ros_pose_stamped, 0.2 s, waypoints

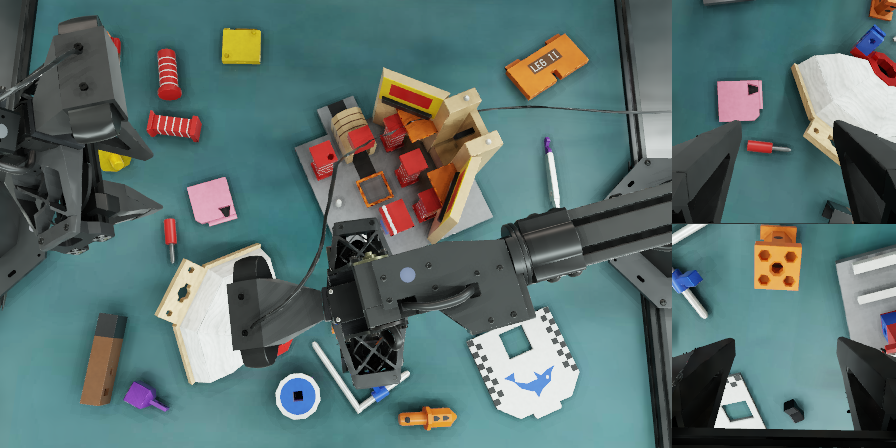R -114 -32 151, 1 0 -100, 99 13 1, 58. L -6 177 264, 4 -52 -85, -96 -26 11, 50. Camera -158 14 784, 21 -3 -98, 0 -100 3
right_pose: {position: {x: -0.1136, y: -0.0317, z: 0.1509}, orientation: {x: 0.660, y: 0.752, z: 0.004, w: 0.006}}
right_gripper: {position: 0.0578}
left_pose: {position: {x: -0.0056, y: 0.1775, z: 0.2638}, orientation: {x: 0.772, y: -0.574, z: 0.181, w: 0.205}}
left_gripper: {position: 0.0499}

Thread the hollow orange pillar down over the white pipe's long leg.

right_pose: {position: {x: -0.1196, y: -0.0234, z: 0.1225}, orientation: {x: 0.670, y: 0.743, z: -0.001, w: 0.010}}
left_pose: {position: {x: -0.0056, y: 0.1775, z: 0.2638}, orientation: {x: 0.773, y: -0.576, z: 0.177, w: 0.199}}
left_gripper: {position: 0.0502}
